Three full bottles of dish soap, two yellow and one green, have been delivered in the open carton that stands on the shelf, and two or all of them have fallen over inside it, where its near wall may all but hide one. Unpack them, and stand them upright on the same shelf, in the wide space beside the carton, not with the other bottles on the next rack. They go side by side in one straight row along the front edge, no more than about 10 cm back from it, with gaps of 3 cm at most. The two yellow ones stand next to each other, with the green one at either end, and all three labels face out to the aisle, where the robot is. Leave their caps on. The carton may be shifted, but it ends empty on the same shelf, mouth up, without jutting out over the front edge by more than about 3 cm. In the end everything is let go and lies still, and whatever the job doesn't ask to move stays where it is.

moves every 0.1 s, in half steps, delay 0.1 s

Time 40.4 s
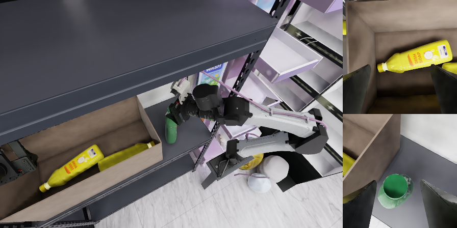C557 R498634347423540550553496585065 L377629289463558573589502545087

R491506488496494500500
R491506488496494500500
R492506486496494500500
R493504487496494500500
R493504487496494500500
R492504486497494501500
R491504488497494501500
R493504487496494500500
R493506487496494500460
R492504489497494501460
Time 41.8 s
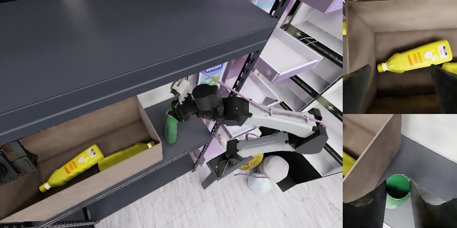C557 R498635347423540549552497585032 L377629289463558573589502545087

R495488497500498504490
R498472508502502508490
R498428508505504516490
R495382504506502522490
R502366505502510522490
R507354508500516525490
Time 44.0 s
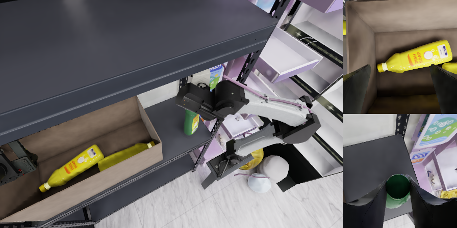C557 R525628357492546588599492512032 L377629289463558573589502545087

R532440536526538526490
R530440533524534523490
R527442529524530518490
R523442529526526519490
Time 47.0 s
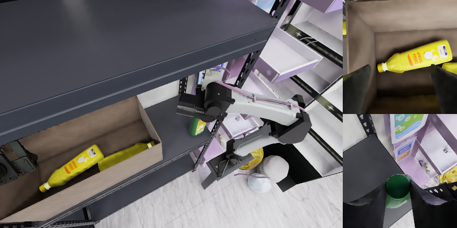C557 R536635358516547587599497484032 L377629289463558573589502545087

R498484503518502505490
R496488503517502503490
R495492502513502501490
R494492503513502501490
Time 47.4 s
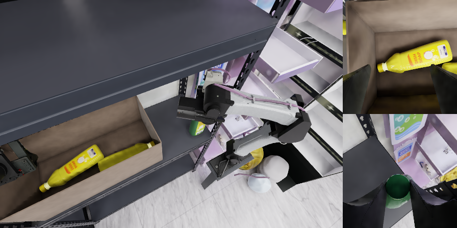C557 R536635357516544588598498483032 L377629289463558573589502545087

R493492505512502502490
R494492506510502503490
R496492507511500501490
R494492506511500501490
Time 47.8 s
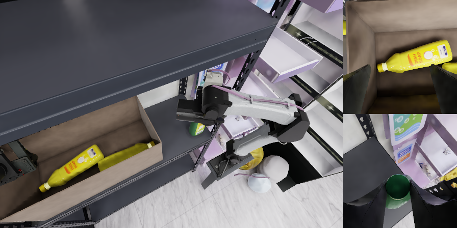C557 R536635357517544588598498482032 L377629289463558573589502545087

R496492507509500500490
R496492507509500500490
R496492507509500500490
R496492507509500500490
R496492507509500500490
R496492507509500500490
R496492507508500502490
R497494505508500502490
R498494503506500501490
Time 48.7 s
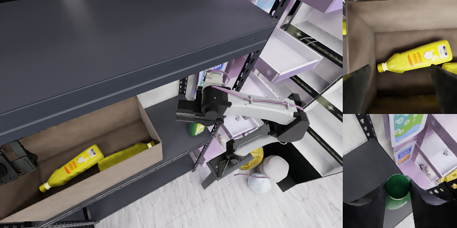C557 R536635357517542589598498483032 L377629289463558573589502545087

R496494503
R497494501
R497494501
R499494502
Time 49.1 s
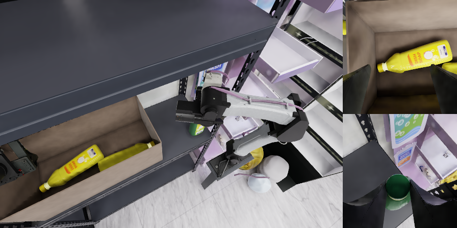C557 R536635358517541590598498483032 L377629289463558573589502545087

R499494502
R500494500
R500494500
R499494502
R499494502
R500494500
R500494500
R499494502
R499496502502500501537 L510506506495508502500
R500500500500500500537 L523512513489516503500
R500500500498500499530 L538520522484526505500
R500508496494500499500 L548520529481534505500
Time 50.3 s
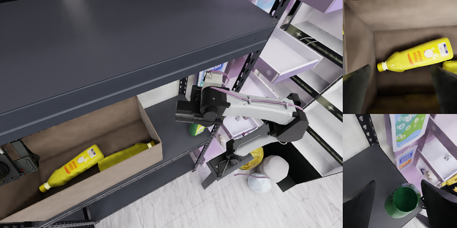C557 R536634358517538591598500482068 L379632290465561571591505540087

R501510494492500498500 L556516531478540506500
R501510494492500498500 L561514534477544508500
R499498493487496499500 L565516536477546508500
R499486493482490499500 L565518535479546509500
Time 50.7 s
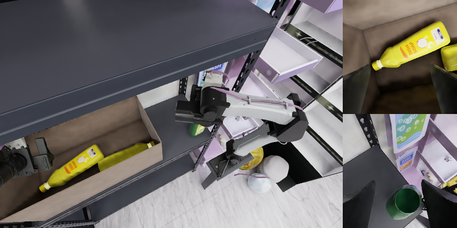C557 R535634359516537592598500482068 L388637295478571567597512520087

R487466490480480498500 L566520533480546507500
R479452488479472497500 L566520533478548506500
R469450478481460496500 L566522533478548506500
R464458470485452494500 L569524532478548506500
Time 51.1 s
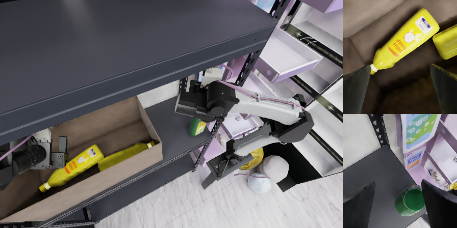C557 R530626359505540592599506492068 L397642300489579560598517495087

R470468460488444493500 L572526531478548506500
R472476452491440492500 L572526531478548506500
R478486449494438490500 L570528530481548505500
R479500447496436486500 L571530529481548505500
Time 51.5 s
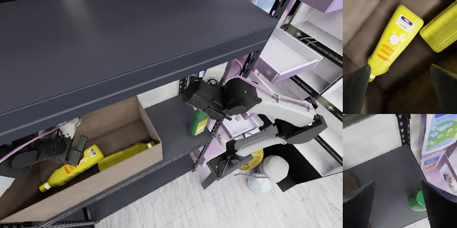C557 R525619356484538591598513511068 L406647304498586551595518473087

R479508444499434486500 L572532527479550504500
R478510442501434487500 L573536525479550504500
R476510441504434489500 L573540525479550504500
R476510441505432491500 L575540522479550504500
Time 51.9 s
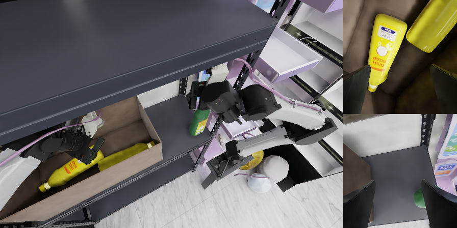C557 R522617350457533584590517539068 L418654308506593537583516447087

R477510439507432492500 L576544520479550504500
R476512436509430492500 L577548518480550503500
R478512446508444491500 L555534513487536499500
R479510447509448492500 L552538509488532500500
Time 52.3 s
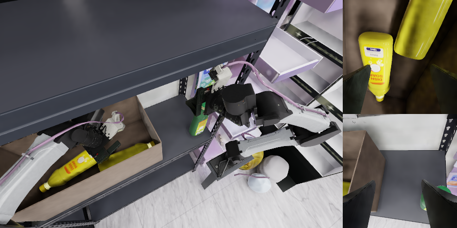C557 R521617345438528573578517560068 L428663311510597523568511427087

R477508443511446497500 L556542506488532500500
R482504446510448499500 L560546504486532501500
R484504443510448499500 L559560497486530501500
R480502441512446500500 L556564495488526500500
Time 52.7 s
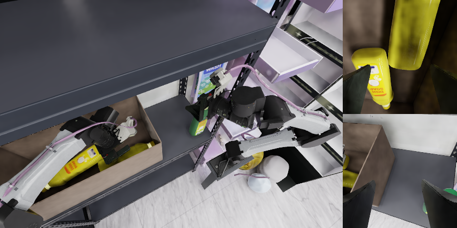C557 R519617341427523564568516572068 L435670311510598515557507418087

R480504441512446502500 L553564495491524500500
R481502432516442504500 L535550490491516500500
R482502426518438505500 L517536486490510501500
R483502419521434507500 L507524488491506500500
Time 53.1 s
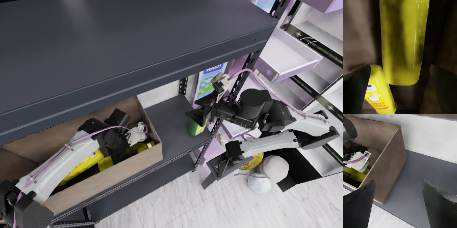C557 R516617336416515551553516583068 L441676312511598513550506414087

R483502412523432508500 L508520491494504499500
R485504413525434509500 L506520490494504499500
R488502420523438508500 L506520490493504501500
R492502424522444506500 L506518490493504501500
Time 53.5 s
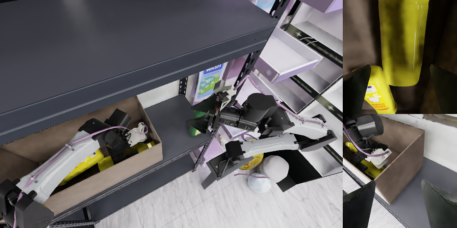C557 R514617328405506531532512594068 L441676312511598513549506413087

R493498439517456503500 L506518490493502501500
R497498443516460504500 L506518490493502501500
R499496449515464506500 L506518490493502501500
R501498450515464506500 L506518490493502501500
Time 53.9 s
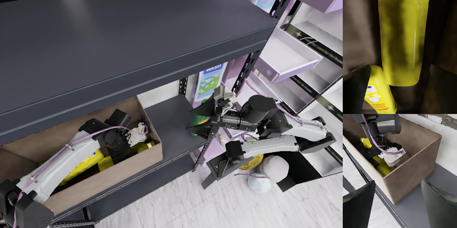C557 R512617324402503520521508598068 L441676312511598513549506413087

R501496450515466506500 L506518490493502501500
R501498450515466506500 L506516490494502499500
R502498451515466506500 L505512491
R503498458513470505500 L501506494
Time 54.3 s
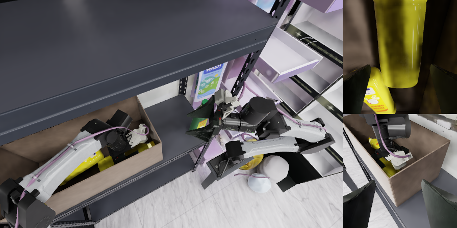C557 R511618320401499512512505599068 L441677311511599511549504413087

R504496464511474501500 L502504497
R504494468511478501500 L501504498
R505494471508480502500 L501504498
R506494473508482502500 L501504498
